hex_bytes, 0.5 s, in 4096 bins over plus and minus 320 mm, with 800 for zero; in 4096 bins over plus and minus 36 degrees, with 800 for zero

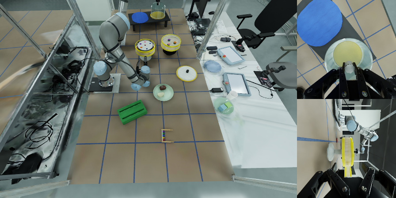R -38 866 956, -2 0 100, 0 -100 0, 88. L 124 745 1881, 0 100 0, 48 0 88, 32. Camera 998, -1 87 49, 100 1 0

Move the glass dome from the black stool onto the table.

8008008008008008000007B77B46FA7FD8017FAFF2
